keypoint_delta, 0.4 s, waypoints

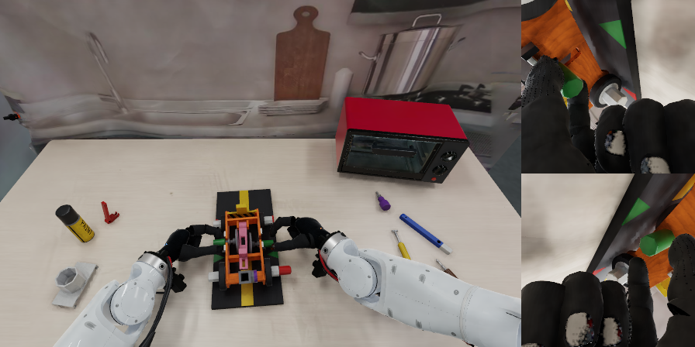R 23 649 369, -96 25 -15, 8 -27 -96, 27, tips -7 -135 193, 1 -175 188, -4 -127 90, 6 -125 86, 10 -127 69. L -117 632 356, 97 25 4, -11 25 96, 13, tips -17 147 187, -16 163 177, -11 134 94, -1 132 79, 10 126 67. Camera 699, -1 73 68, 100 2 0

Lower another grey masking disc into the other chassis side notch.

R500500500500501504500499495t501500500m500500500l500500500 L500513500501497487498504512t500500500m500500500
